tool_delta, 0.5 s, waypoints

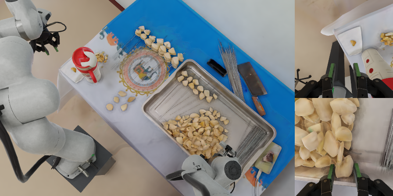R 286 1327 25, -7 99 8, 79 11 -60, 42. L -460 1166 554, 7 98 -16, 92 0 39, 41. Camera 1363, 0 97 26, 100 0 0

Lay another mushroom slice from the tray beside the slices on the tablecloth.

R499500500500500500494 L500500500500500500501
